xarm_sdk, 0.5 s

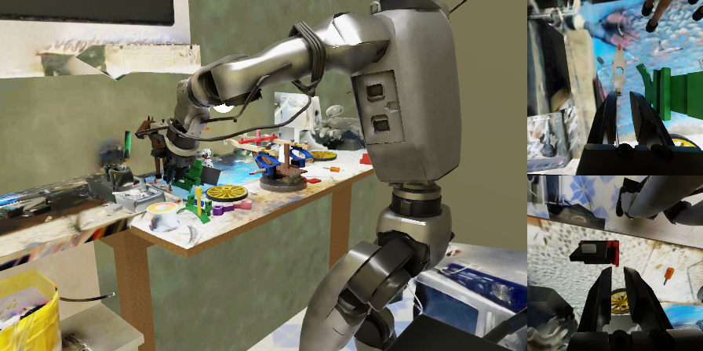R 168 -255 64, 0 4 -100, -19 98 4, 14. L 355 237 35, 51 -6 -86, -11 -99 1, 15. Camera -363 749 302, 64 -71 -29, -74 -67 0
right.set_servo_cartesian([168.3, -255.3, 64.5, 177.5, 0.7, -169.3])
right.set_gripper_position(140)
left.set_servo_cartesian([354.8, 237.0, 35.0, 179.6, -30.7, -5.9])
left.set_gripper_position(154)

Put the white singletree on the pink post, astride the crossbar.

right.set_servo_cartesian([168.4, -255.0, 64.4, 177.6, 0.7, -169.2])
right.set_gripper_position(156)
left.set_servo_cartesian([356.0, 240.0, 26.3, 180.3, -30.4, -6.0])
left.set_gripper_position(153)
